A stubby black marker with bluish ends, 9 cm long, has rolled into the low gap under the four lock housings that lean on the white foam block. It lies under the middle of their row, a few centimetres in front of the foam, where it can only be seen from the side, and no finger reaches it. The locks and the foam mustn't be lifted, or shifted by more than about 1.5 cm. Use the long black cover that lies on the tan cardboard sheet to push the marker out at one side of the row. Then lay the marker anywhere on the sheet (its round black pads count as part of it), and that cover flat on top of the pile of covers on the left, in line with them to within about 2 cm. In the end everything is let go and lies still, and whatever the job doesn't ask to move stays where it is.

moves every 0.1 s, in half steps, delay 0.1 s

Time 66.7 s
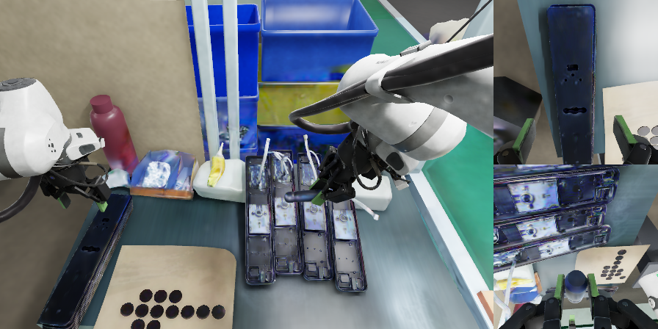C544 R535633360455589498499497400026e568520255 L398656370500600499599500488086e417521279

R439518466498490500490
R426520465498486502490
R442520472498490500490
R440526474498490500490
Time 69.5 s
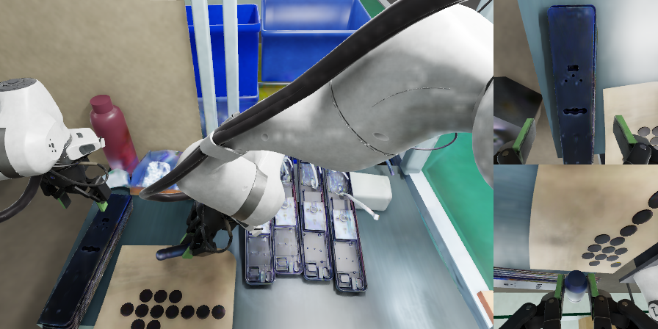C544 R461663344446582483527498404026e557531299 L398656371500600499599500488086e417521279

R439568501496492503490
R446566504496492503490
R456562506498494502490
R465554508500494502490
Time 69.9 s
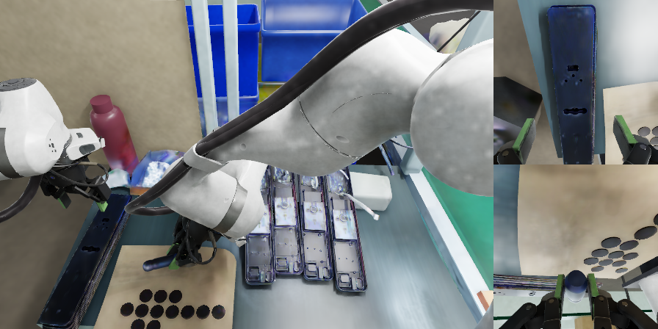C544 R453671343445581481529497404026e553537308 L398656371500600499599500488086e417521279

R477550510
R488544510
R496534511
R502528510
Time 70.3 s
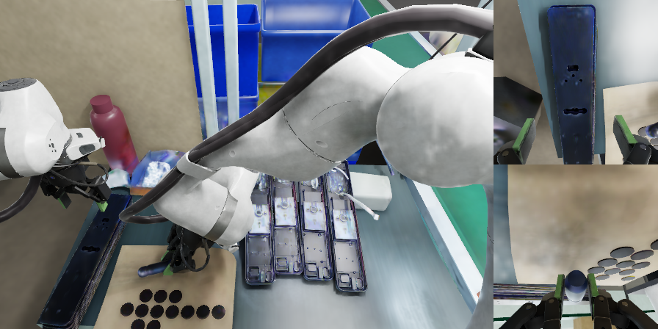C544 R449678343445581480530497405026e550543314 L398656371500600499599500488086e417521279

R504524509
R503524508
R503522506
R503522506
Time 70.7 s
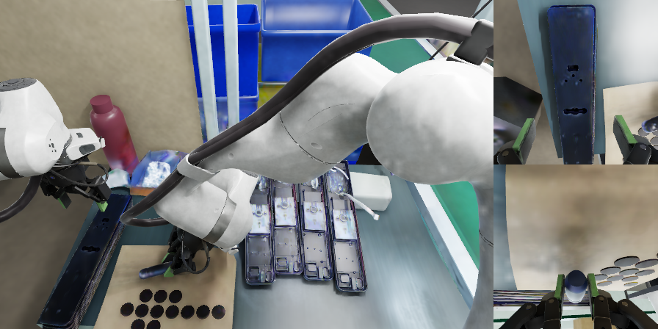C544 R449680343444581480531497405026e549545316 L398656371500600499599500488086e417521279

R503522506
R503516506
R503512506
R503508506
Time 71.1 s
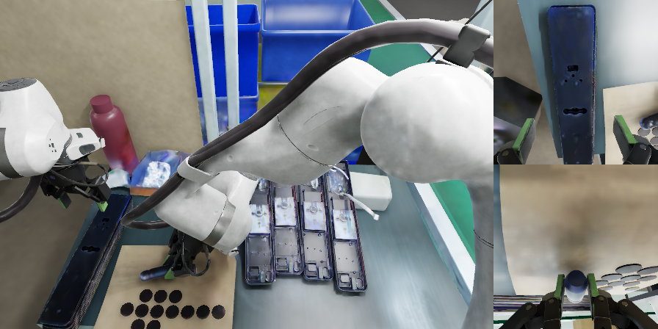C544 R449683343445581480531497405026e549547317 L398656371500600499599500488086e417521279

R503504506
R505504505
R505504505
R505504505
R505502503
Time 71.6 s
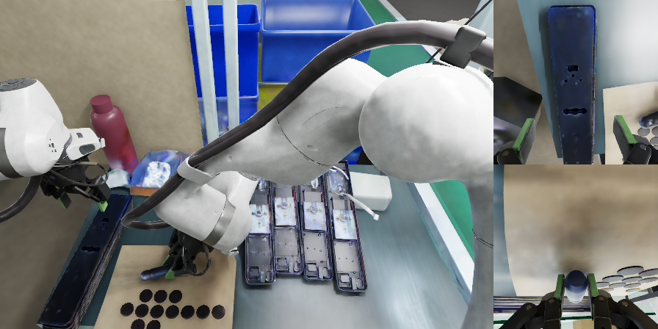C544 R449683344445581480531498405026e548547318 L398656371500600499599500488086e417521279

hold
hold
hold
hold
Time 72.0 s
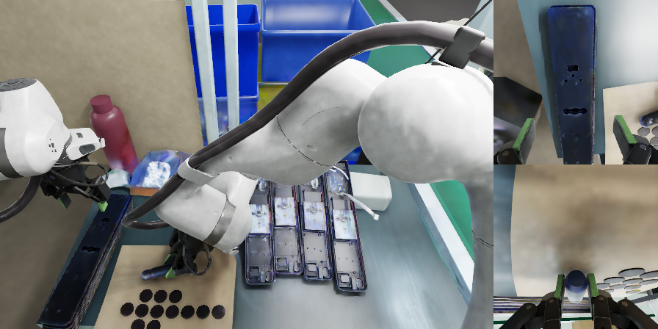C544 R449683344445581480532498405026e548547318 L398656371500600499599500488086e417521279

R502500498496500501522
R502500498496500501522
R502500498498500500522
R500500498498500500515
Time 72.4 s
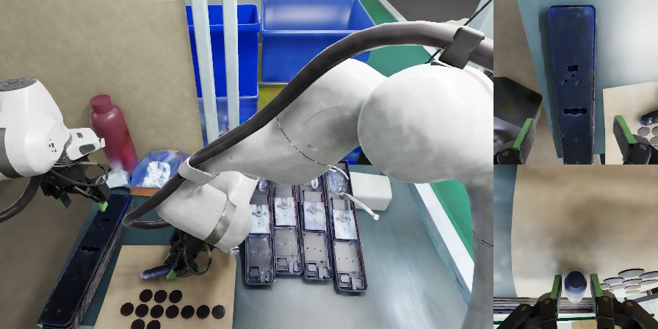C544 R450684344445581480532498405038e548547318 L398656371500600499599500488086e417521279

R497498496498500500506
R497498496
R498498498
hold
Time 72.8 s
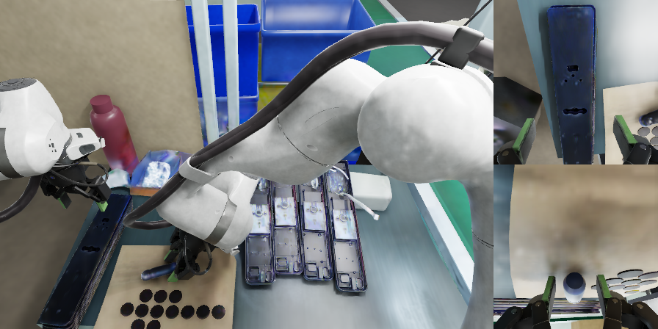C544 R450684344445581479532497405048e548547318 L398656371500600499599500488086e417521279

hold
hold
hold
hold
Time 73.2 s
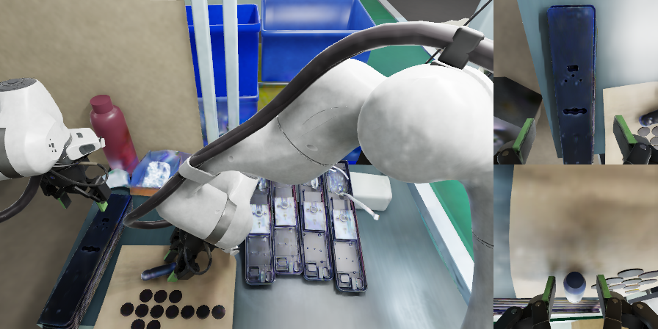C544 R450684344445581479532497405048e548547318 L398656371500600499599500488086e417521279

R504490501
R511480504
R522460508
R532438510
R541406513
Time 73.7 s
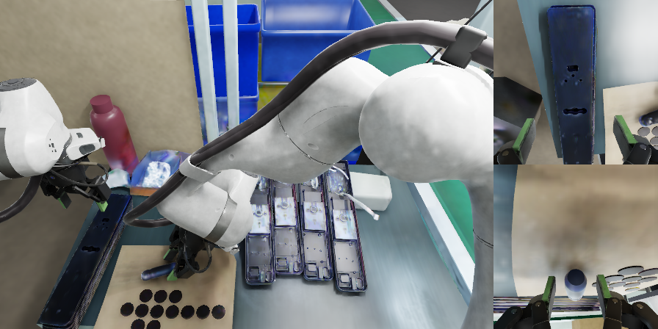C544 R449682345445580478532496405048e549546317 L398656371500600499599500488086e417521279

R548382509
R551384501
R552394495503500495500
R545430490503500493500
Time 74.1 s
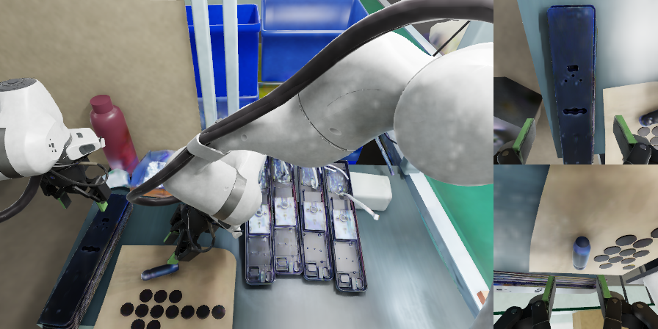C544 R452668348443579478532496405048e553539310 L398656371500600499599500488086e417521279

R538462487503500493500
R530486486
R526498489
R523500492
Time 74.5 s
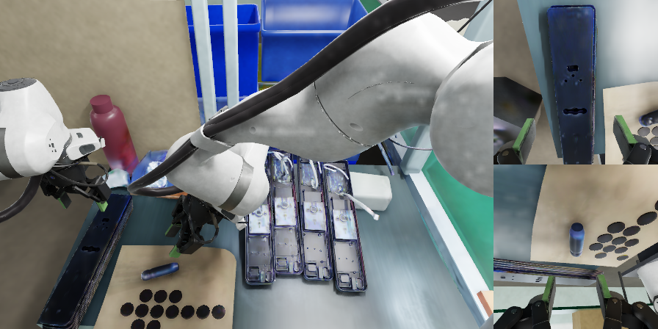C544 R454661348444580479532497405048e556533304 L398656371500600499599500488086e417521279

R519498494
R518496497
R512494498
R508494499
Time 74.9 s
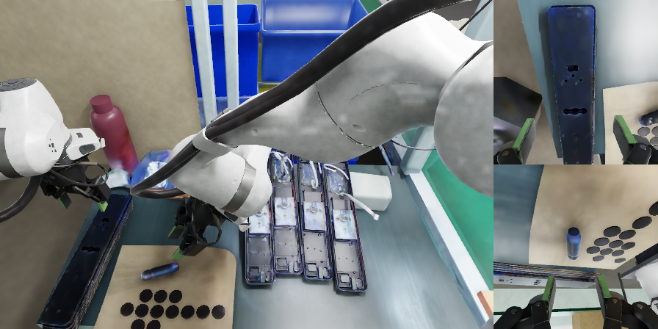C544 R456662347445581479532496405048e556533303 L398656371500600499599500488086e417521279

R502496500
hold
hold
hold
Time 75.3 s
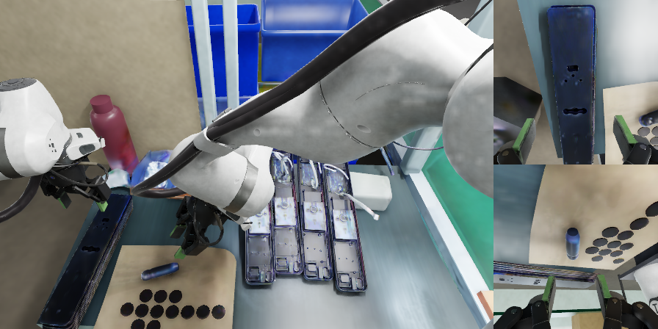C544 R457661347446581479532497405048e556532302 L398656371500600499599500488086e417521279

hold
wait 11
R496500503
hold
hold
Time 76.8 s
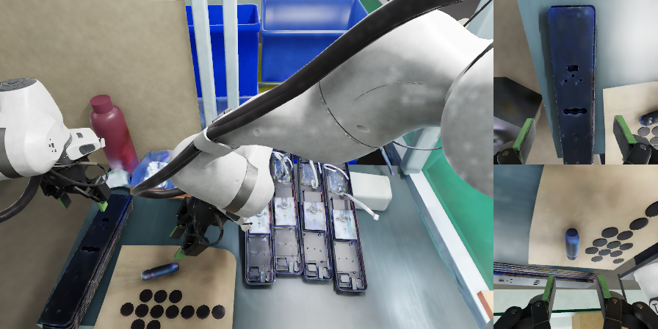C544 R457661347446581479532497405048e556532302 L398656371500600499599500488086e417521279

hold
hold
hold
hold
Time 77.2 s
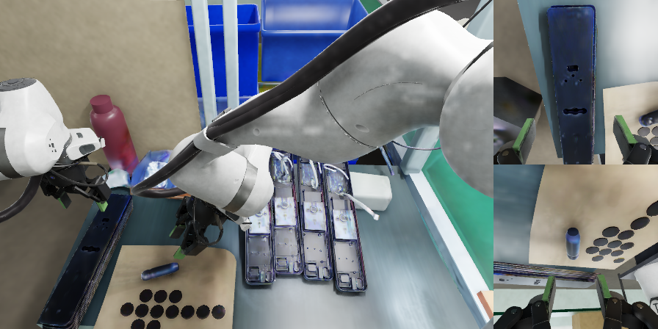C544 R457661347445581479532497405048e556532302 L398656371500600499599500488086e417521279

hold
hold
hold
hold
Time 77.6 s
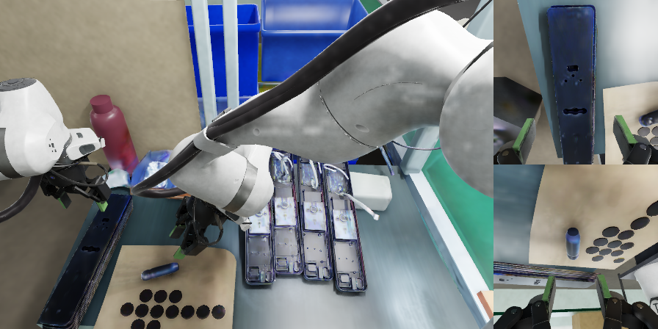C544 R457661347445581479532497405048e556532302 L398656371500600499599500488086e417521279

hold
hold
hold
hold
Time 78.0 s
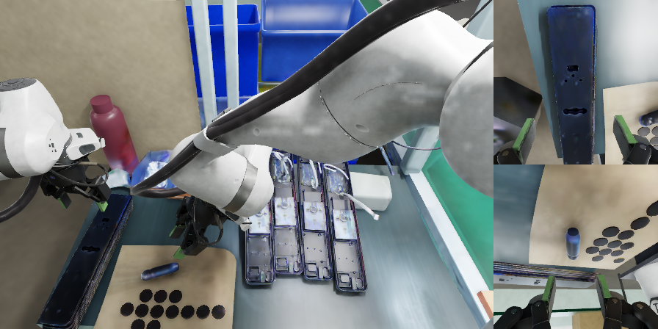C544 R457661347445581479532497405048e556532302 L398656371500600499599500488086e417521279

done
